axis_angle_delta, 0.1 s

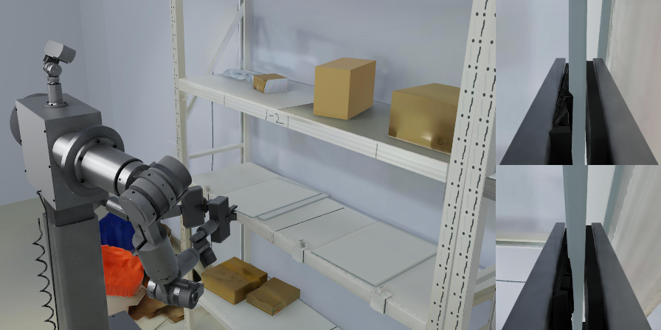R 653 -41 22, 88 47 -3, 0 -7 -100, 4. L 653 70 15, 99 -13 1, 0 -6 -100, 4. Base. Camera -504 -1735 961, 55 76 -34, 81 -59 0

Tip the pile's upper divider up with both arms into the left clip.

right position: 0.1 0.0 1.2; rotation: -1.00 -0.03 0.05 3.5; gripper: 0.0
left position: 0.1 -0.1 0.6; rotation: -0.99 -0.12 -0.10 3.6; gripper: 0.0
base: 0.0 0.0 0.0
